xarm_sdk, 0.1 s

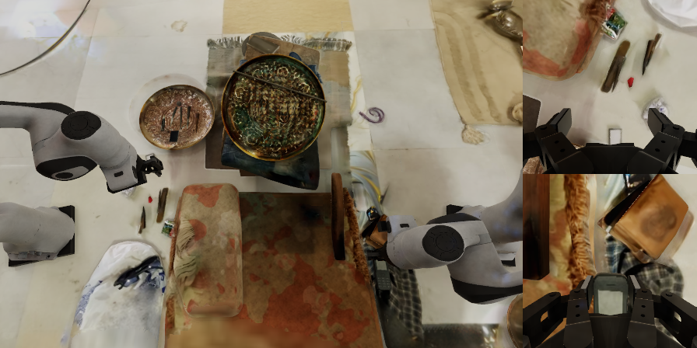R -86 -369 116, 0 0 -100, 5 -100 0, 38. L 140 350 183, 0 0 -100, -34 94 0, 85. Camera -154 -23 1017, 34 1 -94, 0 -100 -1
right.set_servo_cartesian([-85.9, -368.7, 115.7, 179.9, -0.2, 2.7])
right.set_gripper_position(382)
left.set_servo_cartesian([140.4, 349.9, 183.2, 179.9, 0.1, -160.3])
left.set_gripper_position(847)

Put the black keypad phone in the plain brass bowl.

right.set_servo_cartesian([-142.6, -395.8, 116.7, 179.8, -0.1, 4.7])
right.set_gripper_position(0)
left.set_servo_cartesian([140.4, 349.8, 183.3, 179.9, 0.1, -160.3])
left.set_gripper_position(849)
